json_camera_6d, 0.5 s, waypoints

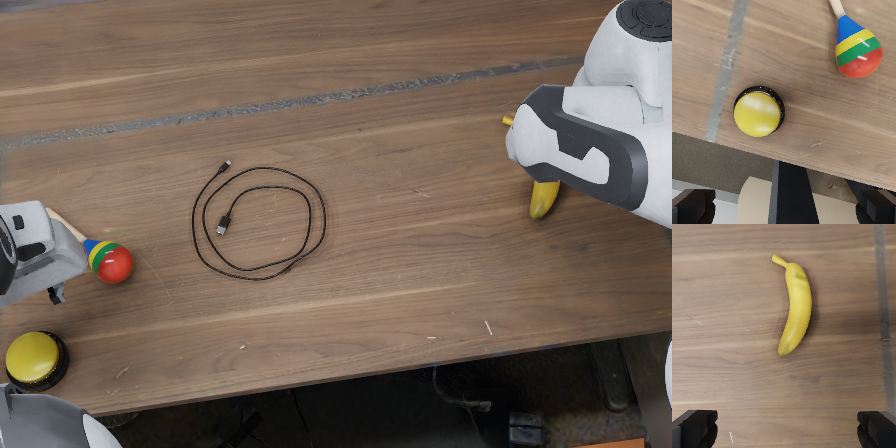R 315 -84 1052, 1 43 90, 100 -8 3, 78. L -388 105 987, 10 60 79, 90 -39 18, 78. Camera 1136, 0 -42 -91
{"right": {"position": [0.315, -0.084, 1.052], "rotation": [-0.089, -0.901, 0.425, 0.996, -0.084, 0.030], "gripper": 0.078}, "left": {"position": [-0.388, 0.105, 0.987], "rotation": [-0.417, -0.700, 0.580, 0.903, -0.391, 0.177], "gripper": 0.078}}

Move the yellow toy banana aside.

{"right": {"position": [0.339, -0.126, 1.169], "rotation": [-0.068, -0.902, 0.425, 0.998, -0.064, 0.025], "gripper": 0.078}, "left": {"position": [-0.453, 0.121, 1.085], "rotation": [-0.531, -0.560, 0.636, 0.826, -0.511, 0.240], "gripper": 0.078}}
